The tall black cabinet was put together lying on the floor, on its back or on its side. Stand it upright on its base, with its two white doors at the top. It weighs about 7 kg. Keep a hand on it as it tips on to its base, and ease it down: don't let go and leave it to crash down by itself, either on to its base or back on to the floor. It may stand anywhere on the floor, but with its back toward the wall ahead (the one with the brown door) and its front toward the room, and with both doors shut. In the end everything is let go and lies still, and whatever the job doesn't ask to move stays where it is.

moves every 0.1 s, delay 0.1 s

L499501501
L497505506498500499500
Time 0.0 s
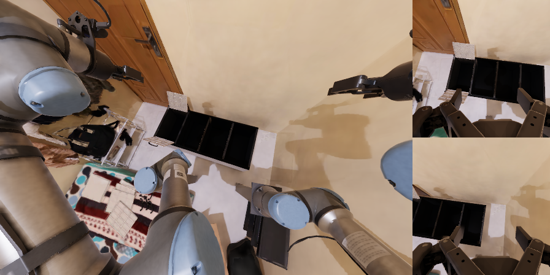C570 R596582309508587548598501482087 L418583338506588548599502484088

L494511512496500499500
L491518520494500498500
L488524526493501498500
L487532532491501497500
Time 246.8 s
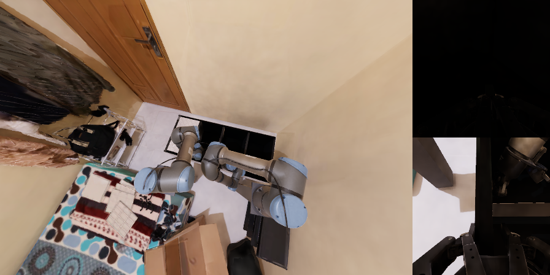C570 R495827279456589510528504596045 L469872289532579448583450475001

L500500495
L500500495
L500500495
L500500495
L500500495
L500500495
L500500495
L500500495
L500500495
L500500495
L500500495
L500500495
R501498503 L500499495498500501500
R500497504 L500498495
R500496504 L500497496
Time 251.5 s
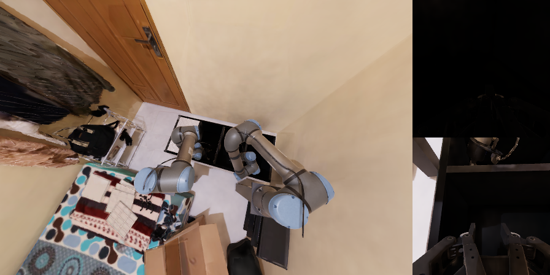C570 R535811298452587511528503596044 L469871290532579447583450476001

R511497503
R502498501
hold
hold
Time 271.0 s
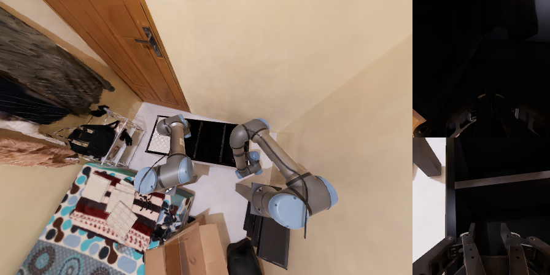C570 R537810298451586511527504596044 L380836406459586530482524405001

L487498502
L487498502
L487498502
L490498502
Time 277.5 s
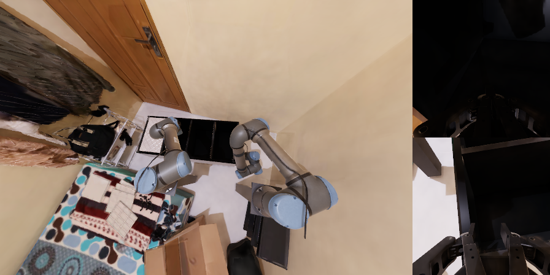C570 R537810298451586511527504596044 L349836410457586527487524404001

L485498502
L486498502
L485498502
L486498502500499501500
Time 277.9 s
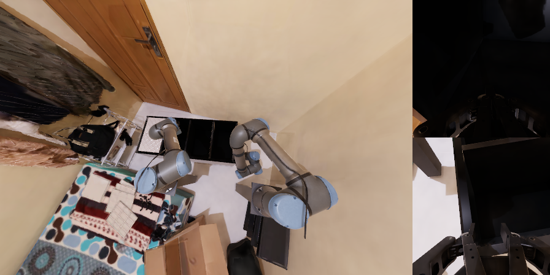C570 R537810298451586511527504596044 L345836410457586527487524404001

L486498502
L486498502
L485498501501498500500
L485498501
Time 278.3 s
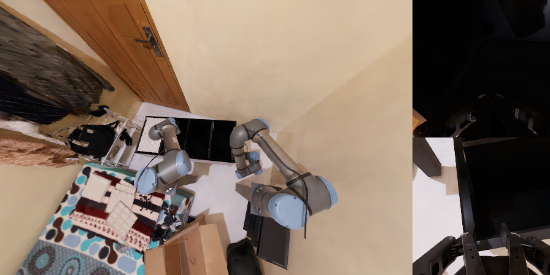C570 R537810298451586511527504596044 L341836411456586526488523404001

L486497502
L486498502
L486498502
L486498502
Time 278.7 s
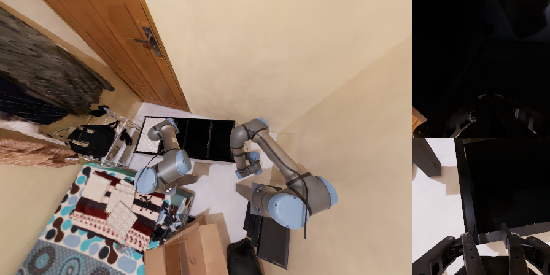C570 R537810298451586511527504596044 L338836411457586526489524404001

L489497501
L490498501
L490498501
L489497502
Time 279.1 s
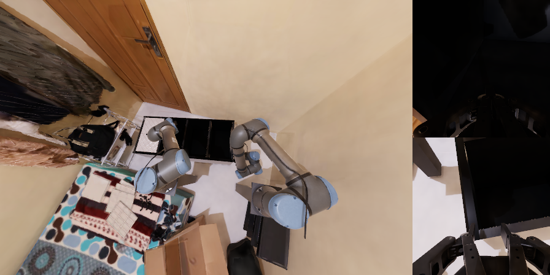C570 R537810298451586511527504596044 L335837411457586526489524404001

L491497501
L493498501500499501500
L492498501
L491498501
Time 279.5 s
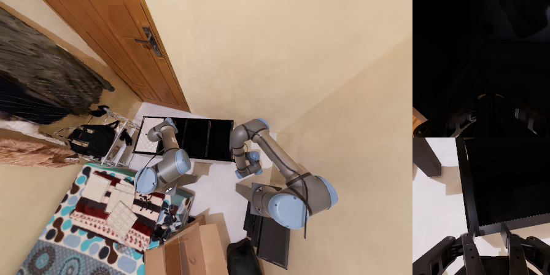C570 R537810298451586511527504596044 L334836412456586526489524403001

L492498501
L492498501
L493498501
L493497500
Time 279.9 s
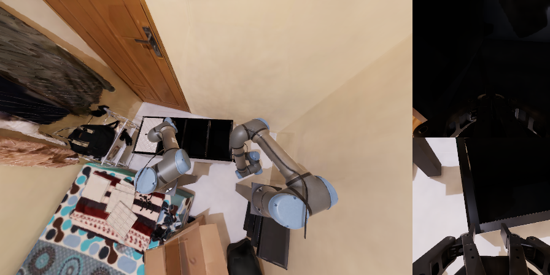C570 R537810298451586511527504596044 L332837412456586526489524403001

L493497500
L493497500
L492497502
L492497502
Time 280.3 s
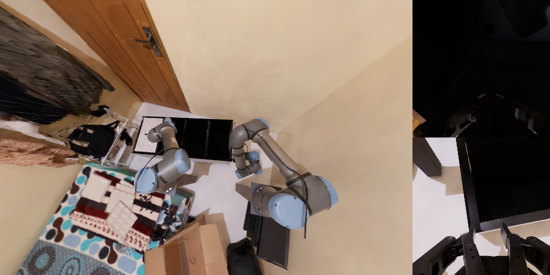C570 R537810298451586511527504596044 L332837412456586526489524403001

L493497502
L494497501
L494497501
L493498501
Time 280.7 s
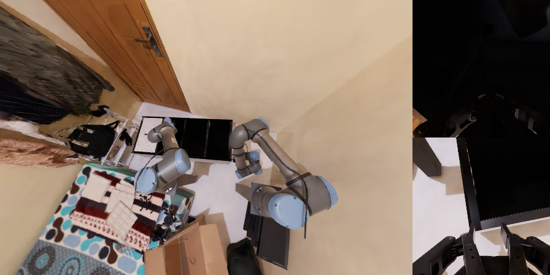C570 R537810298451586511527504596044 L331836412456586526489524403001

L493498501500499500500
L493498501
L493497500
L493496502
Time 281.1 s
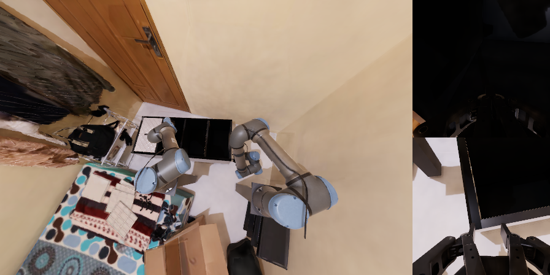C570 R537810298451586511527504596044 L330837412456586525490523403001

L494496501
L495496502
L496497501
L496497502
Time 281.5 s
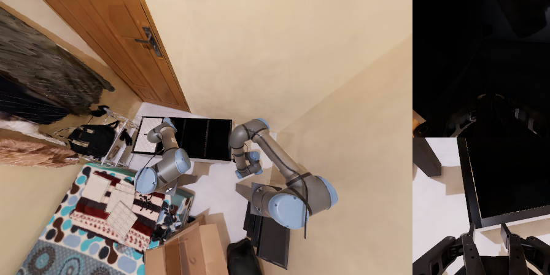C570 R537810298451586511527504596044 L329837412456586525490523403001

L496497501
L496497501
L496497501
L496497501
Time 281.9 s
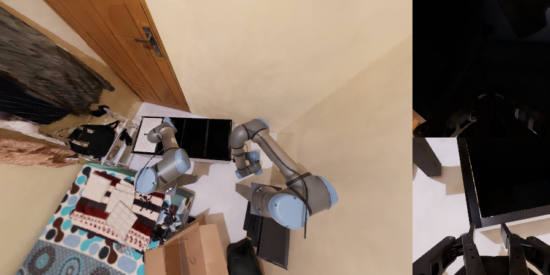C570 R537810298451586511527504596044 L329837412456586525490523403001

L496497501
L496497501
L496497501
L496497501
L496497501
L496497499
L497499491498499500500
L499501479495499499500
L503502466491498498500
L507501457489499496500
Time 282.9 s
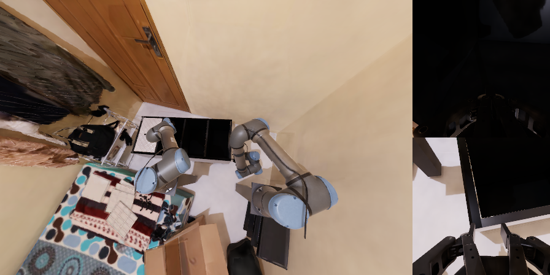C570 R537810298451586511527504596044 L330838405457588520491518402001

L510498449488499496500
L512493445488499495500
L515489442488499496500
L516486445488499495500
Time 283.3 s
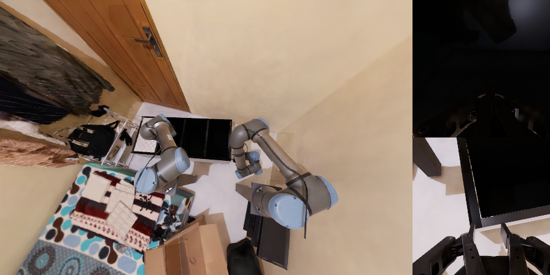C570 R537810298451586511527504596044 L334837388462592507493505400001

L516485451490500496500
L513486462492500497500
L508489475495500498500
L502494490
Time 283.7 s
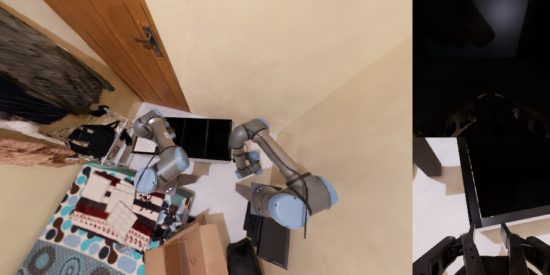C570 R537810298451586511527504596044 L340833370467594495494492400001

L499497499
L499499502
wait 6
L487500469493499499500
L469500399476498494500
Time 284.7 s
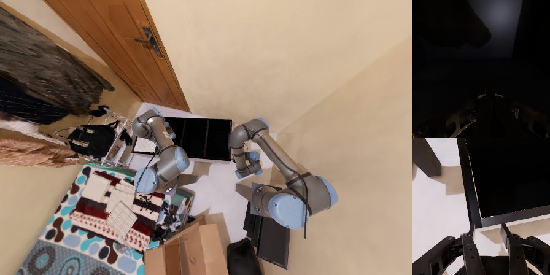C570 R537810298451586511527504596044 L340832368467594493494490401001

L463494335461497487500
L477493377471498489500
L492491417481499490500
L498496470493500496500
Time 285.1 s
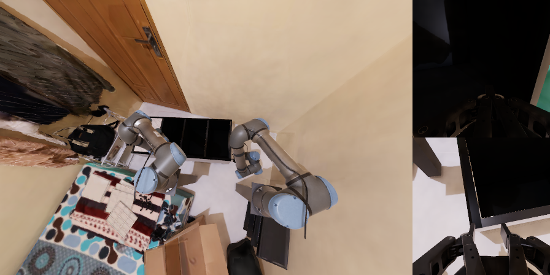C570 R537810298451586511527504596044 L330830325479589459493457410001

L499497476494500497500
hold
hold
L502501499
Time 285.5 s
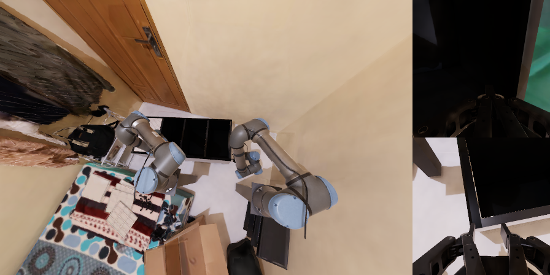C570 R537810298451586511527504596044 L330829319482587455492453412001

L502501499
L501500499
L501500499
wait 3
L501500497
L501500495
L501500495
L500501495
L500501496
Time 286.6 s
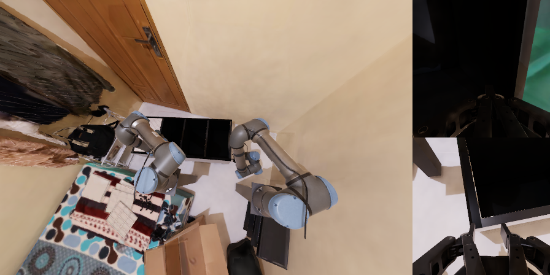C570 R537810298451586511527504596044 L330829317482587455492453412001

L500500496
L500500497
L500500497
L500500497
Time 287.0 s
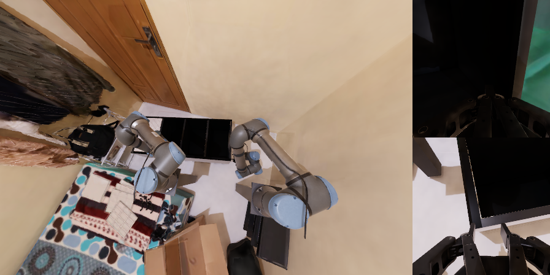C570 R537810298451586511527504596044 L331829316482587455492453412001

L500500497
L500500496
L500500497
L500500497
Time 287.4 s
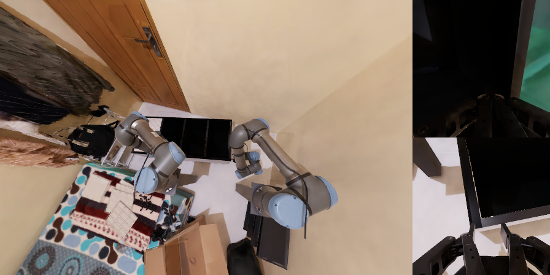C570 R537810298451586511527504596044 L331829315482587455492453412001

L500500497
L500500496
L501500496
L501500496
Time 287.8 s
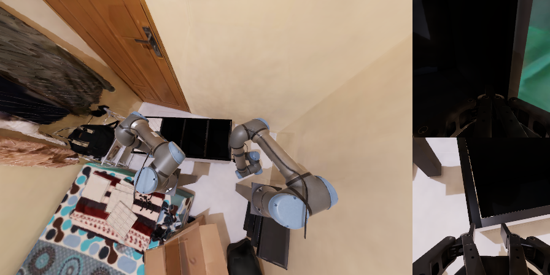C570 R537810298451586511527504596044 L331829314482587455492453412001

L501500495500499500500
L501500493
L501500491
L502500490500499499500
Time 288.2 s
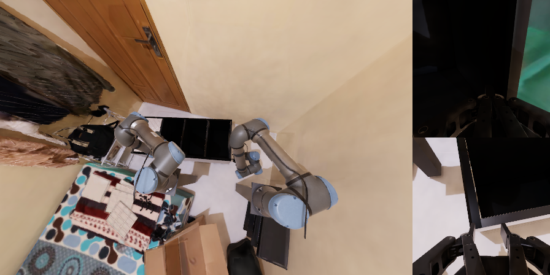C570 R537810298451586511527504596044 L331829313482587455492453412000

L502500489
L504501486500498500500
L503500486
L504501485
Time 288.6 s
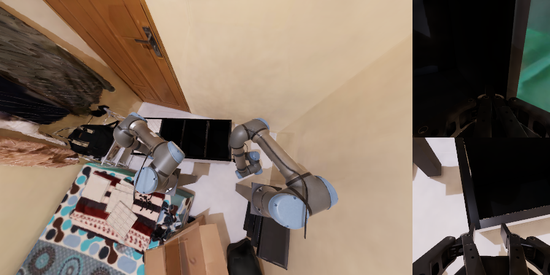C570 R537810298451586511527504596044 L332829310482588455494454412000

L504501484499498499500
L504501484
L504500484
L504500485500499500500
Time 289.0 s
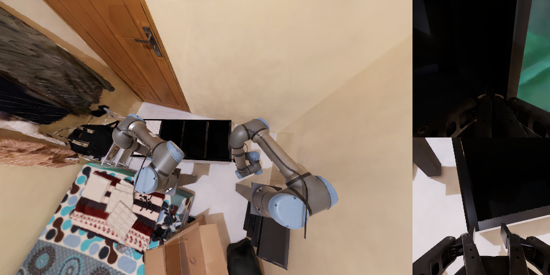C570 R537810298451586511527504596044 L333829305483588455495453412000

L504500485
L504501485499498500500
L504501485
L504501485499498500500
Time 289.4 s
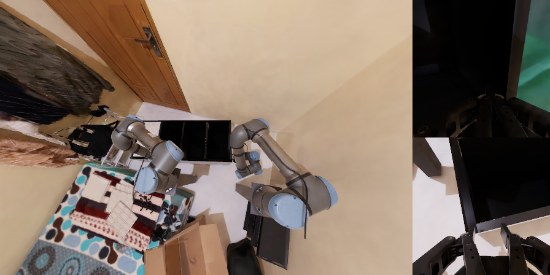C570 R537810298451586511527504596044 L334829301484587454496453412000

L504500484
L504500484500498499500
L504500485
L505501485500498500500
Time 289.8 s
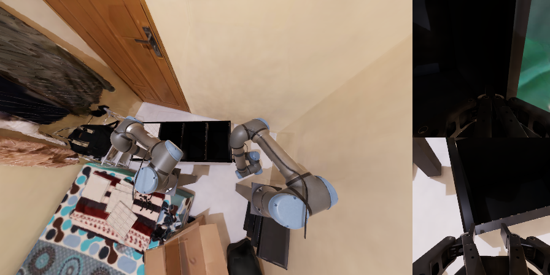C570 R537810298451586511527504596044 L335829296485588454498454411000

L504501486
L504501485499498500500
L504500485
L503500489
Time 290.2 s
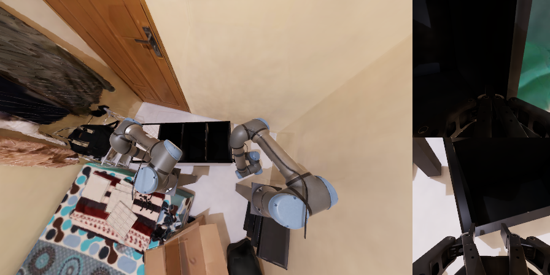C570 R537810298451586511527504596044 L336829292485588454499454411000

L503500490
L503500491500499500500
L503500489
L503500492
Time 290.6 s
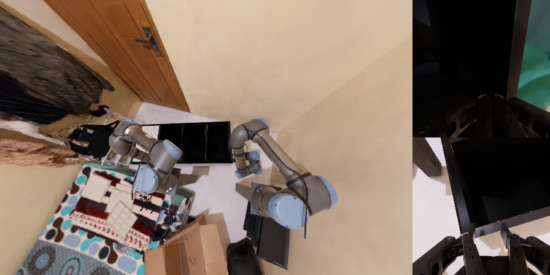C570 R537810298451586511527504596044 L336829289485588454500454411000

L503501493
L503500493499499499500
L503501492
L503500492
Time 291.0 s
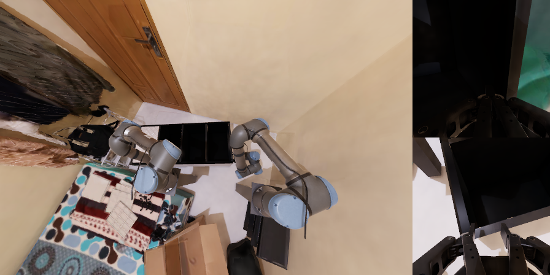C570 R537810298451586511527504596044 L337829288486588454501453411000

L501500494
L501500493
L501500494500499500500
L502500494
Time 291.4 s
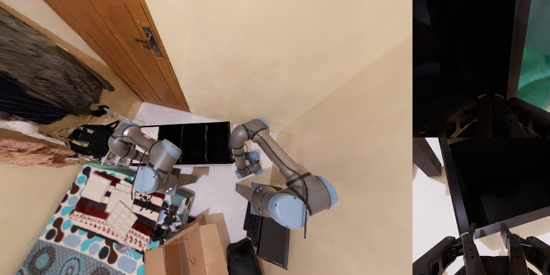C570 R537810298451586511527504596044 L337829286486588454501453412000

L502500495
L502500495
L502500494
L502501495
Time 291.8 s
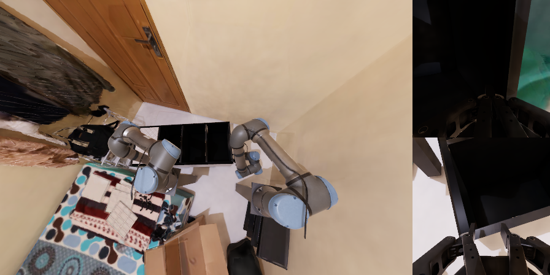C570 R537810298451586511527504596044 L337829285487588454501454411000

L502501495
L502501496
L502500495
L502500495499499500500
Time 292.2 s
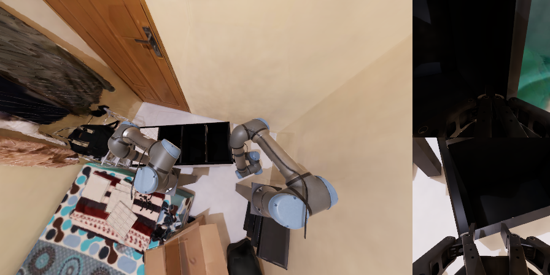C570 R537810298451586511527504596044 L338829284487588454501454411000

L502500495
L502500495
L502500495
L502500495
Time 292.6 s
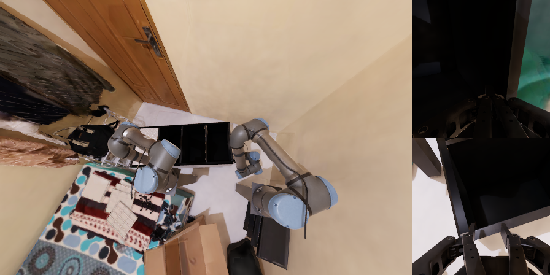C570 R537810298451586511527504596044 L338829283487587453502453412000

L502500497
L501500498
L501500498
L501500498
L501500498
L501500498
L501500498
L501500498
L501500498
L501500498
L501500498
L501500498
L496493502501499498500
L483473513503498496500
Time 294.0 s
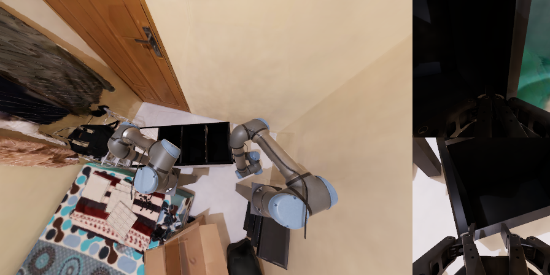C570 R537810298451586511527504596044 L338829283487588453502453412000

L467446526506498493500
L459422535508498491500
L463412533509498490500
L474418527508497491500
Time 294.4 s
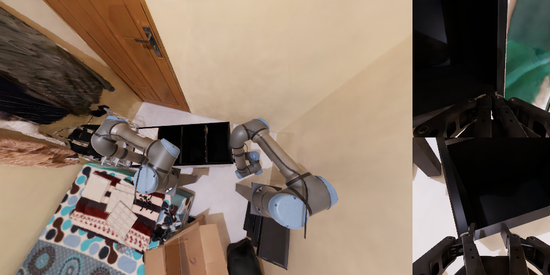C570 R537810298451586511527504596044 L326805293498592461500461408001

L485442517506498494500
L494472508503499497500
L498492502
hold
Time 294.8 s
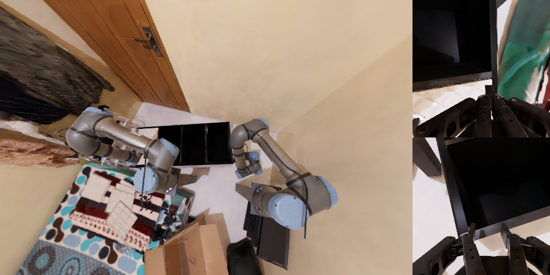C570 R537810298451586511527504596044 L323791297504594465499465406001

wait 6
L497503502
L491509508502500498500
L483518517504499495500
L475525526506499492500
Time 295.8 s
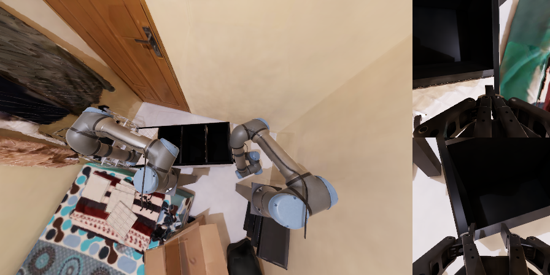C570 R537810298451586511527504596044 L320792299505594467499467406001

L468529533507498490500
L462528537508498488500
L459525540509497487500
L457520542510497487500
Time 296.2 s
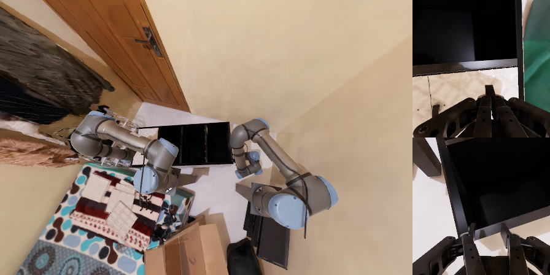C570 R537810298451586511527504596044 L308802311518595476498476403001

L457514542511497487500
L459507539511497488500
L463500535510497488500
L469495531509496490500
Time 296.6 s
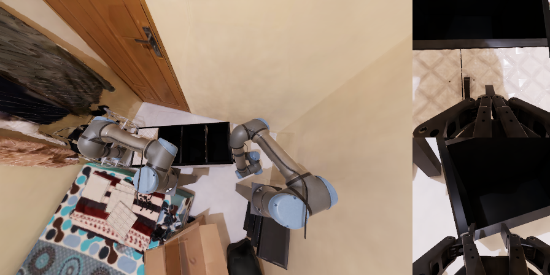C570 R537810298451586511527504596044 L292805326534594490499490401001

L474493526508497491500
L481493519506497494500
L489496511504499496500
L497499504
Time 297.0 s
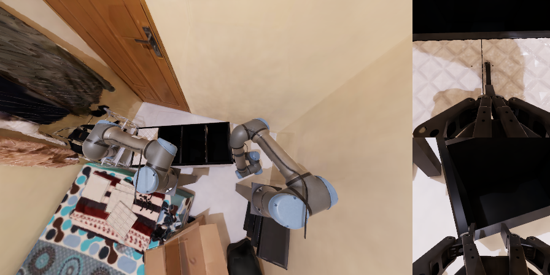C570 R537810298451586511527504596044 L282802335543590500502499400001

L501502500
L502502499
L502502499
L501501500
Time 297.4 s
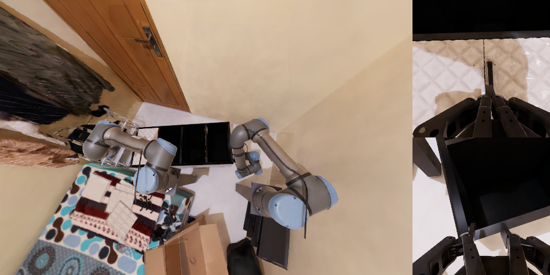C570 R537810298451586511527504596044 L282802336544590501502500400001

hold
R495499497501498500467 L498505499500500500539
R491497493501496500467 L496508498500499500539
R487496490501495499467 L494511497500499500537
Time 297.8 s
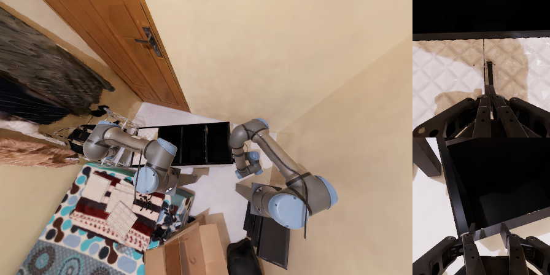C570 R536810298451586511526503596036 L282803336544590501502500400009

R491497491500496499482 L496508497500499500524
R490498492500495500500 L496508498500500500511
R490500491500495500500 L496508498
R486500489500494500500 L494510498
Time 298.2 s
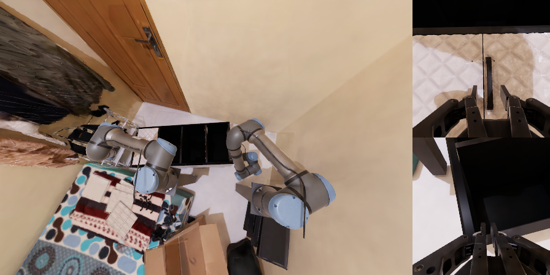C570 R533809295451587508520502598011 L280807335544590502503500400040

R487500489501494500500 L494509497
R489500491501495500500 L495508497
R490502491501495500500 L499507498
R490504491500495500500 L502507499
